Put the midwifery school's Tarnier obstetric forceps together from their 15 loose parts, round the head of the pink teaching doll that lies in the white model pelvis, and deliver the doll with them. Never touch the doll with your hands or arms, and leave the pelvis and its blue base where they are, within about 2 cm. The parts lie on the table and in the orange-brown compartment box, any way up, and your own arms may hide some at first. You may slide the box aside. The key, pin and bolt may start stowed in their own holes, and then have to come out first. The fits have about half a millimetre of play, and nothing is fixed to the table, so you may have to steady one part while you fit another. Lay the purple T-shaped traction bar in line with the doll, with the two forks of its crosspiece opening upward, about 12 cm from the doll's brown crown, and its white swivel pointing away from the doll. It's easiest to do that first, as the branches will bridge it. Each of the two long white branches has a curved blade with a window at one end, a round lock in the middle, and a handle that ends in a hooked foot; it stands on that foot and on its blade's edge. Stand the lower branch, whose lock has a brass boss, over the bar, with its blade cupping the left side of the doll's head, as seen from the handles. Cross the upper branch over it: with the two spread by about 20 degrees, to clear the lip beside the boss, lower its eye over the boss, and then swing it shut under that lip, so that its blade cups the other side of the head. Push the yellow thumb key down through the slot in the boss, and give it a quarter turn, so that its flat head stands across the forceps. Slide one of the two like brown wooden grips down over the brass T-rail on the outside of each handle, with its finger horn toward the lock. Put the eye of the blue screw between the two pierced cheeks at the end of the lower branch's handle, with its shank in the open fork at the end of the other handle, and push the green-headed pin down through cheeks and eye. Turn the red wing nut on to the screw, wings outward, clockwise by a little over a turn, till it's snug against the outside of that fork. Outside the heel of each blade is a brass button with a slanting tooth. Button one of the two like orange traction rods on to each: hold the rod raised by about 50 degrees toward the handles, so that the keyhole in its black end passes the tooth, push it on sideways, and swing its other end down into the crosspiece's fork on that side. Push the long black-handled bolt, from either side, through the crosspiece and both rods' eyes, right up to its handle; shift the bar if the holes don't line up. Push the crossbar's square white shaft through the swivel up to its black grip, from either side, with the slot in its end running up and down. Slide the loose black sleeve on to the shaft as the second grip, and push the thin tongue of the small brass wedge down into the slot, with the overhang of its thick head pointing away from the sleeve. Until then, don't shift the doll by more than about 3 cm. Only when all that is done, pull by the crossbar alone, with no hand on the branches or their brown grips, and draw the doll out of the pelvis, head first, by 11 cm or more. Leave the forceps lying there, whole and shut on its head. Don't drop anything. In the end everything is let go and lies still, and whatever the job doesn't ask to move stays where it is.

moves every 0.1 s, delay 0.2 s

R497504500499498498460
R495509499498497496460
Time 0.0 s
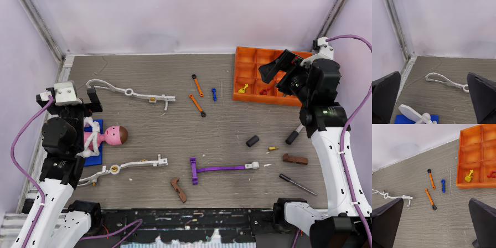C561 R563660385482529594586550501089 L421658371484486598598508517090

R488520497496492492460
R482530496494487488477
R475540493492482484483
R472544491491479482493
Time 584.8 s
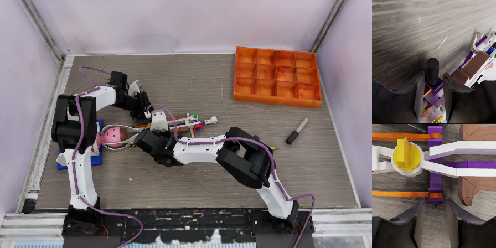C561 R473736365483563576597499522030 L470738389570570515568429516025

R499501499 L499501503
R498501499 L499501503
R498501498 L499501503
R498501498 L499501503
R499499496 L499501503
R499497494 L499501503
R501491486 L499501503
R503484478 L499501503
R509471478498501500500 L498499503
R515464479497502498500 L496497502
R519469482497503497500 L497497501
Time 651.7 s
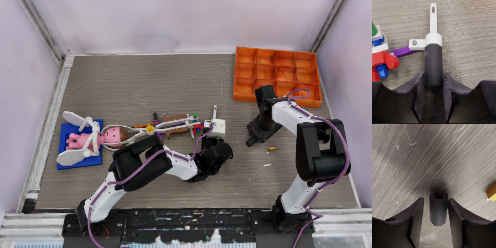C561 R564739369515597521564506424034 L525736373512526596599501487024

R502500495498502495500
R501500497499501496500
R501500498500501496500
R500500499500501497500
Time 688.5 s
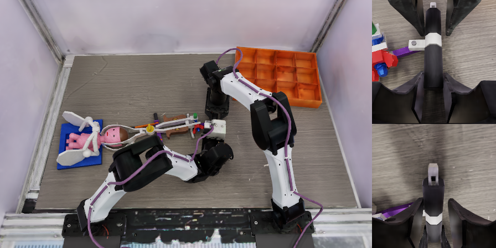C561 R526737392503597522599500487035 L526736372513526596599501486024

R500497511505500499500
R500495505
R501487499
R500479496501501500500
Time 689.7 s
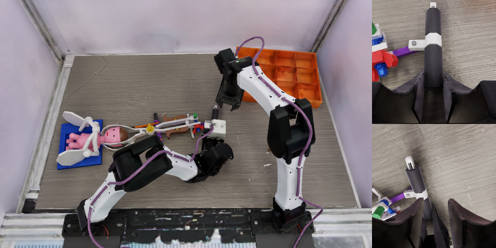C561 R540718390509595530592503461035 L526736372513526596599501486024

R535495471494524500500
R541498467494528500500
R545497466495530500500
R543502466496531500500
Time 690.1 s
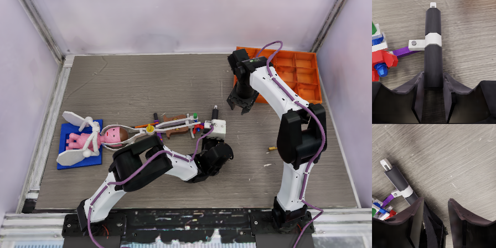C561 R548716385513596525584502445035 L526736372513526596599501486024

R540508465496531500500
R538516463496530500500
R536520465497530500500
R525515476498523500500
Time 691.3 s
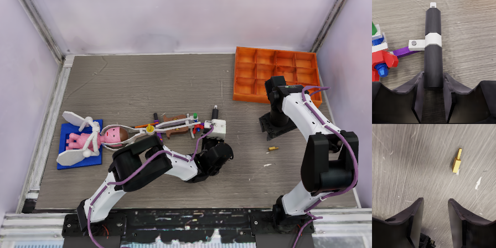C561 R572723363524596511536502407035 L525735372513526596599501486024

R510510486498510499500
R510509487498509500500
R509508488497509500500
R509509487497508500500
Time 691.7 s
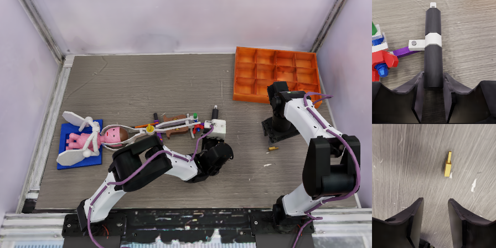C561 R575726360525596510528502404035 L525735372513526596599501486024

R508509487497508500500
R507507488497506500500
R506505491497505500500
R505504493497504500500
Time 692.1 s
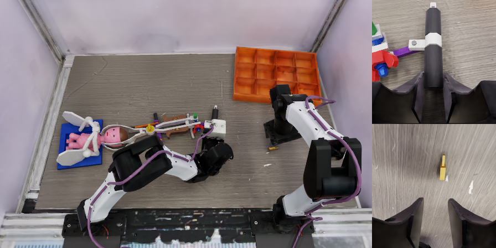C561 R576727358526596509523503403035 L525735372513526596599501486024

R504505493496503500500
R504505492496503500500
R504505492496503500500
R504505492496503500500
R502505493496502500500
R501504494497501499500
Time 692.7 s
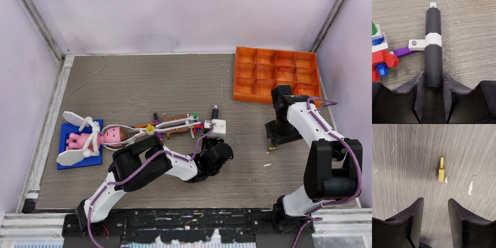C561 R577727358526596509521503402035 L525735372513526596599501486024

R500503495
R500503496
R500502497
R499501499
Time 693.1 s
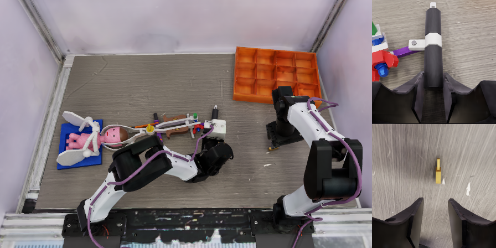C561 R578727357526596507519502402035 L525735372513526596599501486024

hold
hold
hold
hold
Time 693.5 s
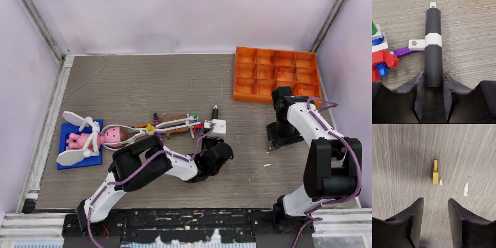C561 R578728356527596505519500402034 L525735372513526596599501486024

R502508501500500500487
R504515502500500500487
R505518502500500500491
R505517505
R506513508504499500500
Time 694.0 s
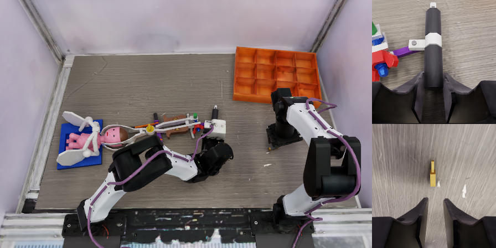C561 R578731354527596502519497402022 L525735372513526596599501486024

R505511509504499500500
R505510508503499500500
R504508507503498500500
R504508507503498500500
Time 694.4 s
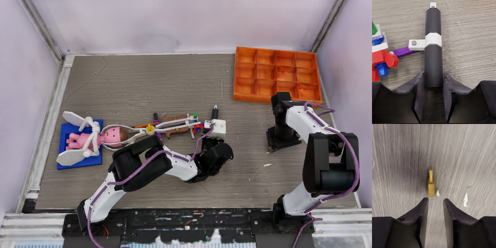C561 R579735355527596503518498402022 L525735372513526596599501486024

R504508506503498500500
R504508506
R504506506
R503503505
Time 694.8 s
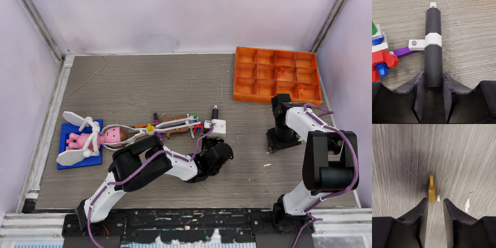C561 R579737355527596503519498402022 L525735372513526596599501486024

R502501505
R502500504
R502500504
R502500504
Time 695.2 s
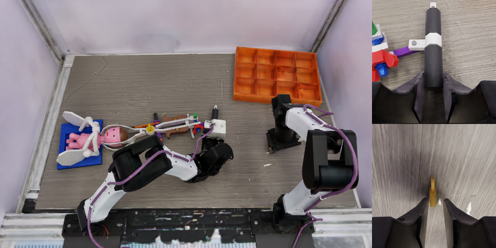C561 R580738356527596504519499402022 L525735372513526596599501486024

R502500503
R501500502
hold
hold
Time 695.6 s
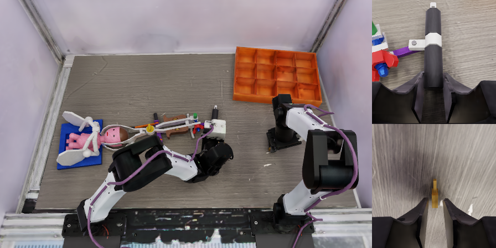C561 R580739356527596505520500402022 L525735372513526596599501486024

R500499501500500501478
R500499500500500501478
R499500500500501501487
R499500500500500501493
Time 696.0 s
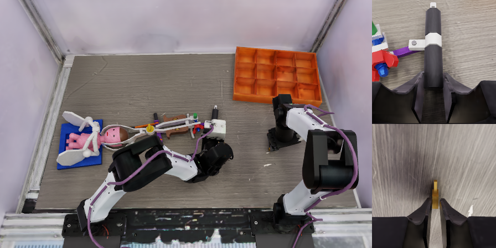C561 R581739357527596505520500402007 L525735372513526596599501486024

R498499501500500501493
R498500500500500501493
hold
hold
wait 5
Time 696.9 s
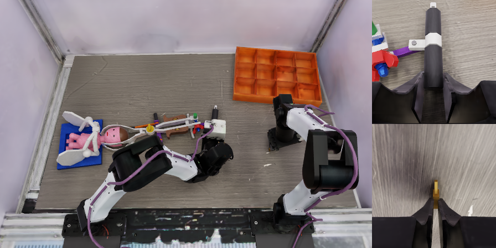C561 R580739357526596505520500402008 L525735372513526596599501486024

hold
R500497501
R500494500
R500487504498496497493
R501480508496492495493
R502477514493487492493
R503480515490482489493
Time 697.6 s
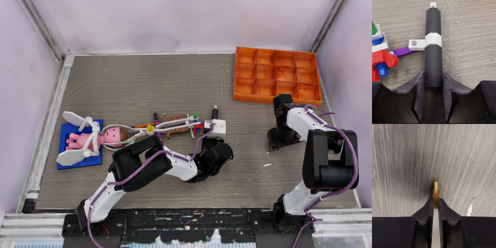C561 R580737357526596505521499402008 L525735372513526596599501486024

R503485511486478487493
R504487507485477485493
R506486508485476485493
R506486509485476484493
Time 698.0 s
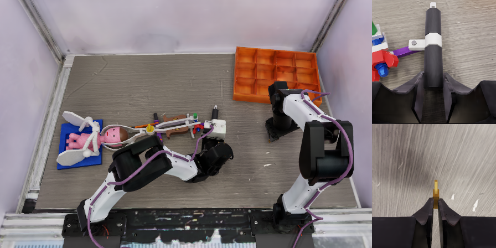C561 R579732364531595503534492406008 L525735372513526596599501486024

R506488510484476484493
R506491510484476484493
R505493510484476484493
R505495510484476484493
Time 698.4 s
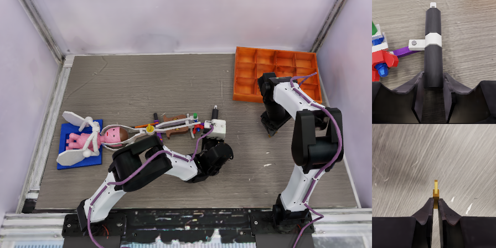C561 R579730369541591500552477418008 L525735372513526596599501486024

R504497512484476483493
R504499513484476483493
R503501514484476483493
R503501514484476483493
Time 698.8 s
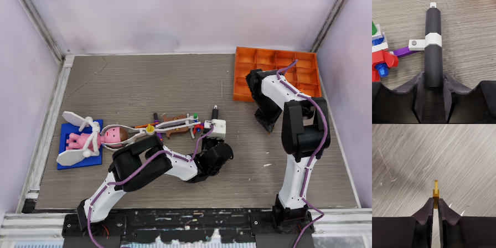C561 R577732374552585498566458437008 L525735372513526596599501486024

R502501514485477484493
R502501513486478484493
R503499511488482486493
R504498508491486488493
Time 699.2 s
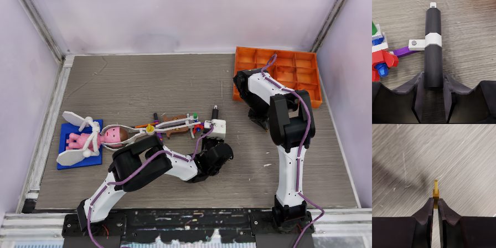C561 R576736379561579499571444458008 L525735372513526596599501486024

R505498505494490491493
R505498503496493492493
R503500504497494493493
R502502504498494493493
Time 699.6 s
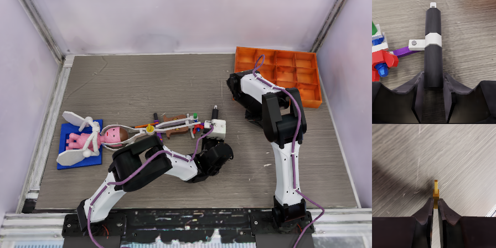C561 R576738380565576499572438469008 L525735372513526596599501486024

R501503505498494494493
R501500506500495494493
R501499506500496495493
R501499506501497496493
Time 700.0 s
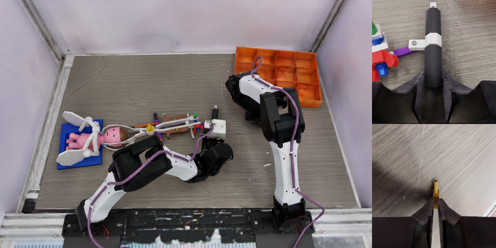C561 R576739380567574499571435473008 L525735372513526596599501486024

R500499506501497496493
R500499505501498496493
R500499505501498496493
R500499504501498497493
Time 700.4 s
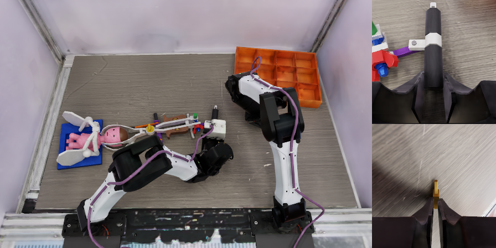C561 R576739380568573499571434474008 L525735372513526596599501486024

R500499502
hold
hold
hold
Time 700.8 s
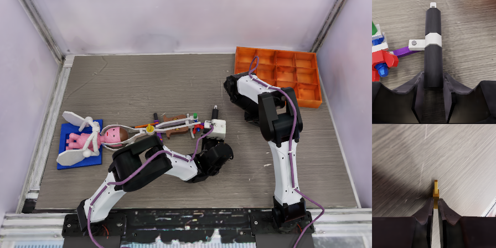C561 R576739381570572501569433475008 L525735372513526596599501486024

hold
R500499500500500500514
R500500500500500500508
R500499500500500500507
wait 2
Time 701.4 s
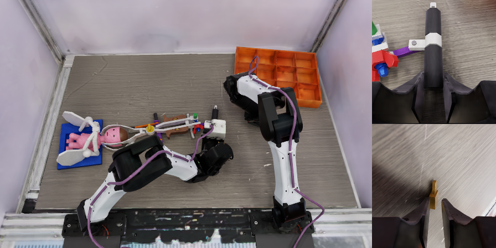C561 R576739381570571501569432475017 L525735372513526596599501486024

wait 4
R498498500
R496496500
R490490500
R485485498
R484480499506499504500
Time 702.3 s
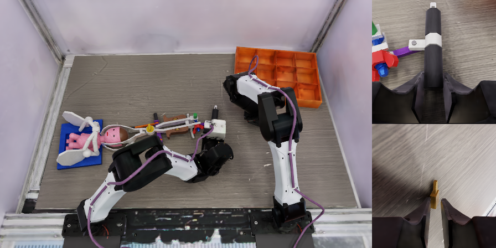C561 R576739382570571502569433474016 L525735372513526596599501486024

R485478498511498507500
R491482498516497510500
R492482503523496513500
R492489507526495515500
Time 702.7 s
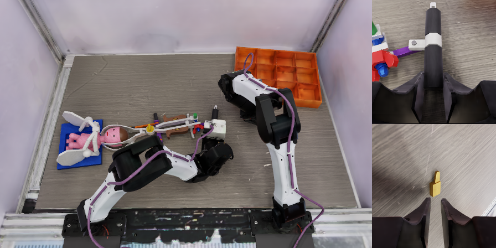C561 R572735382569572507571434474016 L525735372513526596599501486024

R491497510527493515500
R491502511527492515500
R490502512528491515500
R490497513530491515500
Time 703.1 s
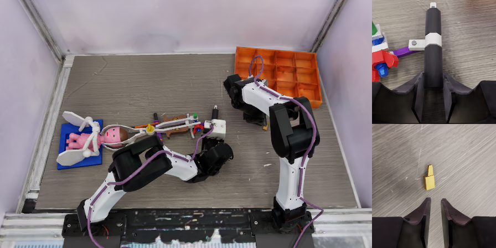C561 R572732379560575527579449465016 L525735372513526596599501486024

R490492514532491515500
R491489513533491514500
R491487512533491513500
R493485510533490512500
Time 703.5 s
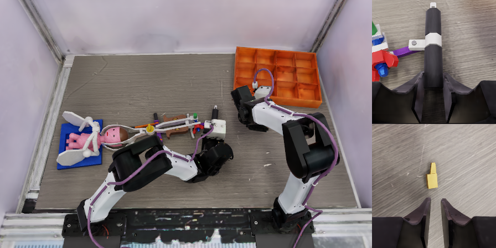C561 R572732377551572548585466461016 L525735372513526596599501486024

R493483508533490512500
R494481505533490511500
R495478503534490511500
R494479508527492509500
